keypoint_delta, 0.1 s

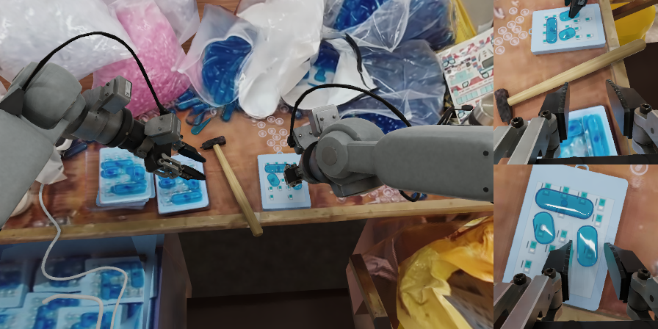R 100 806 521, -13 91 41, 95 0 31, 31. L -84 734 496, 68 74 6, 5 4 -100, 32. Camera 837, 0 82 57, 100 0 0

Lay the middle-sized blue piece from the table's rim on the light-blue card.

R517468492495500499503500502 L500500500501500495500500504
